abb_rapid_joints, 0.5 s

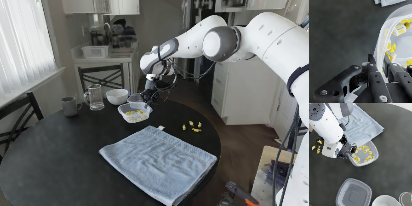R joints -26 60 5 -62 10 128 -4, 752 -269 93, 17 14 -97, 39 90 20, 17. Camera 125 546 562, 53 -75 -40, -82 -57 -2
MoveAbsJ [-25.8,60.0,5.2,-62.5,9.6,127.6,-3.9], vmax, fine, tool0;
g_MoveTo 17.4;

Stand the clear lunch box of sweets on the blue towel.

MoveAbsJ [-26.2,58.3,5.4,-65.1,9.8,128.1,-3.9], vmax, fine, tool0;
g_MoveTo 0.0;
